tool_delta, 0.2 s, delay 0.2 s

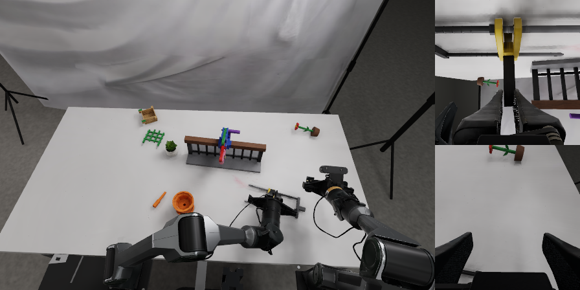R 379 806 401, 9 70 71, 99 1 -13, 87. L 200 828 359, 26 50 83, -95 -1 30, 14. Camera 910, 0 82 57, 100 0 0

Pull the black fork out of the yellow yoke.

R500500500500500500499 L499500504501500499486
